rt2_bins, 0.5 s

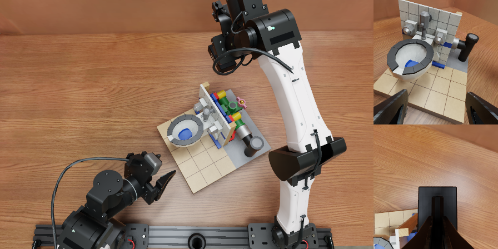R 461 -66 301, 48 19 -86, 38 -92 1, 12. L 172 91 202, 60 -69 -40, -71 -69 14, 59. Camera 25 33 888, 36 0 -93, 0 -100 0

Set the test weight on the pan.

0 85 153 148 128 127 135 255 128 128 128 128 128 128 91
